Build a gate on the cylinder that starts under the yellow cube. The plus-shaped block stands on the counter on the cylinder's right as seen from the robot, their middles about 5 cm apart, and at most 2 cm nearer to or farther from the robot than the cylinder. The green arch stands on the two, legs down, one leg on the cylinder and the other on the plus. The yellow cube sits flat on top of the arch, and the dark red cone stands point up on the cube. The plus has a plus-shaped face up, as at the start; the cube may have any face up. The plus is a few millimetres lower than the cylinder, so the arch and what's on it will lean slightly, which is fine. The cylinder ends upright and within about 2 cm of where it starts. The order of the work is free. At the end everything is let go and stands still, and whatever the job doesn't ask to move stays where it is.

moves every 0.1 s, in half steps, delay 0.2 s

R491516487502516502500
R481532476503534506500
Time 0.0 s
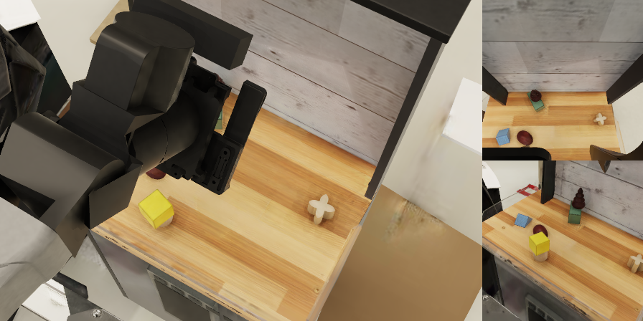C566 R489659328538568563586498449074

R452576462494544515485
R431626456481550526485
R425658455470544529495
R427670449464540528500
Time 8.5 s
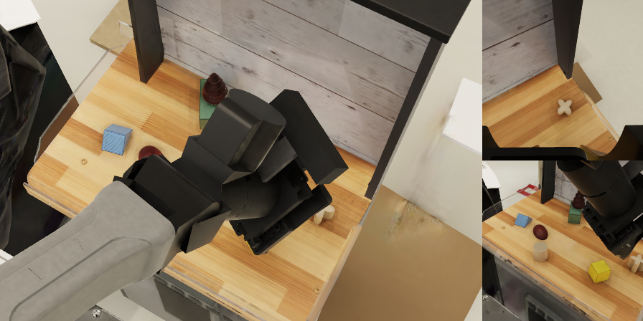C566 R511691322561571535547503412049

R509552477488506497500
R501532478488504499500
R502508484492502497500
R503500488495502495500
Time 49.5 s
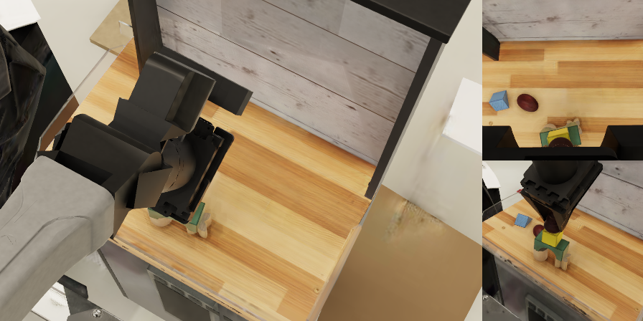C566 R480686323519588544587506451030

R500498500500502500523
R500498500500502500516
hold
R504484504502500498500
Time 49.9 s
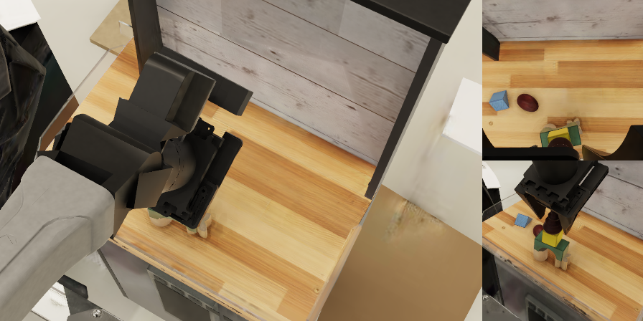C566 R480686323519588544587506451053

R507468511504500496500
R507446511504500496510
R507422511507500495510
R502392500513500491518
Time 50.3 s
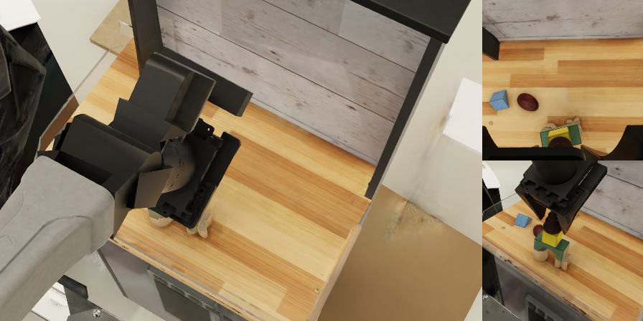C566 R479686322518589542587506450056

R492378485515500492512
R485400472511500493506
R487426476509500495500
R491454487504500496500
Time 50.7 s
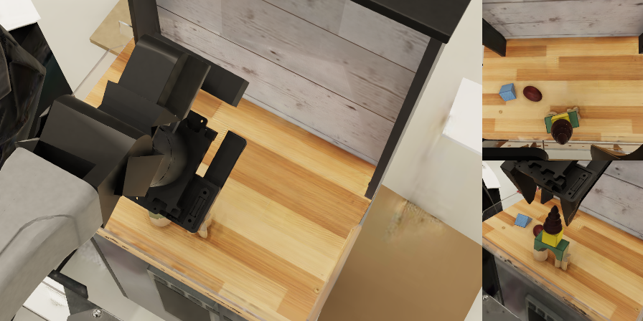C566 R477674319518589542587506450074

R498468496504500496500
R504466504509500495500
R503466506509500493500
R503466506509500493500
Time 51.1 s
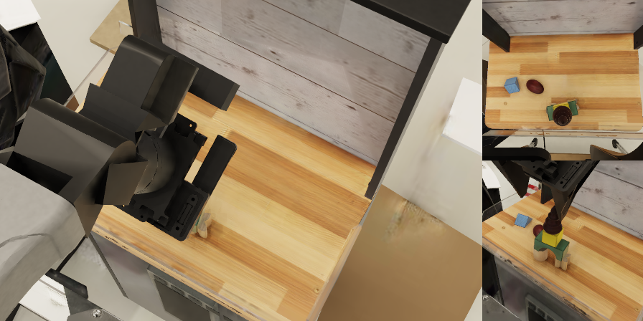C566 R476673316517590541586506450074

R503466506509500493500
R504470504509500495500
R502478502506500497500
R500490500
hold
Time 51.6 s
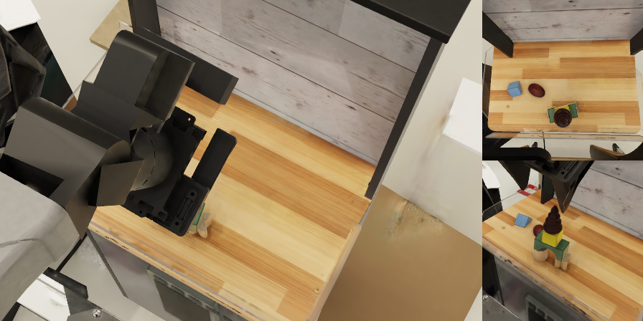C566 R476669317519587545587506450074

hold
hold
hold
hold
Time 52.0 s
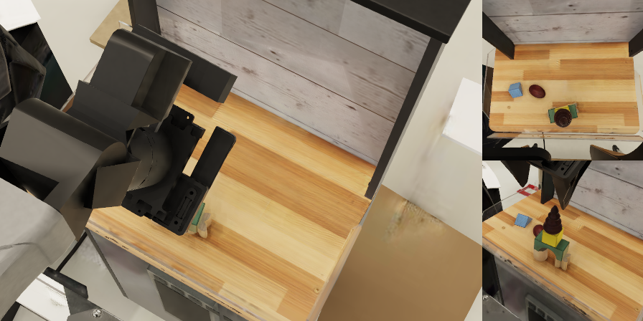C566 R476668317519587545587506450074

hold
hold
hold
hold
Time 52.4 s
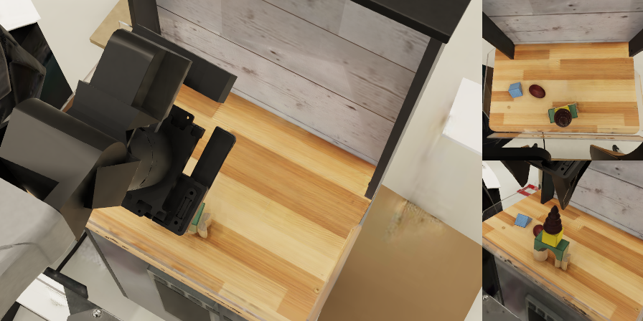C566 R476668317519587545587506450074

hold
hold
hold
hold
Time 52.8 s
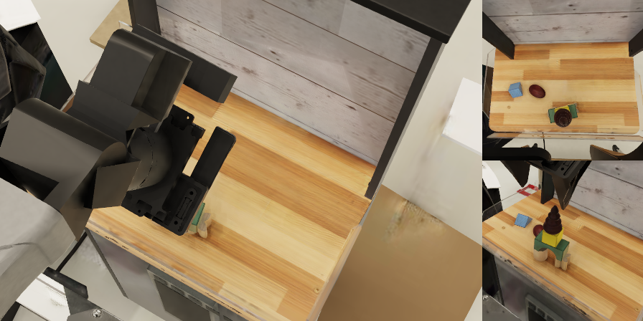C566 R476668317519587545587506450074

done
